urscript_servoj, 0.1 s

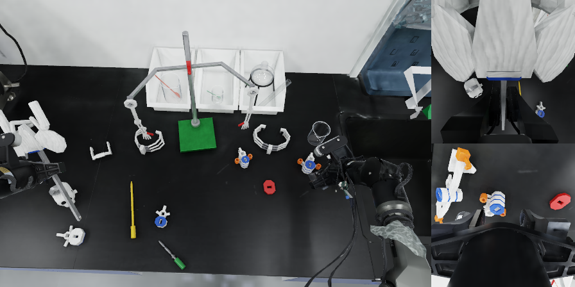R joints -8 117 -94 17 53 -45, 485 -306 101, 38 19 -91, -51 86 -3, 47. L joints 19 95 -90 -18 61 11, 410 380 240, 57 -9 -82, 15 -97 21, 5. Camera 170 -13 839, 47 2 -88, 4 -100 0
servoj([-0.1393, 2.0499, -1.6492, 0.2900, 0.9287, -0.7891]) # right
rq_move(133) # right
servoj([0.3330, 1.6595, -1.5677, -0.3157, 1.0725, 0.1877]) # left
rq_move(241) # left

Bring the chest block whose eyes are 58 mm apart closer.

servoj([-0.1564, 2.0901, -1.6472, 0.3878, 0.8529, -0.8182]) # right
rq_move(129) # right
rq_move(255) # left
